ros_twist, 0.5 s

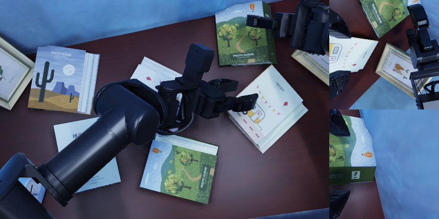R 505 -320 54, 53 9 -85, -18 -96 -21, 95. L 315 -191 107, 5 -84 -54, -72 -40 56, 60. Camera 166 45 950, 18 -4 -98, -24 -97 0

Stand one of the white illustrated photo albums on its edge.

right_twist: {linear: {x: 0.000, y: -0.003, z: 0.045}, angular: {x: 0.00, y: 0.00, z: 0.00}}
right_gripper: {position: 0.095}
left_twist: {linear: {x: 0.000, y: 0.000, z: -0.001}, angular: {x: 0.00, y: 0.00, z: 0.00}}
left_gripper: {position: 0.060}
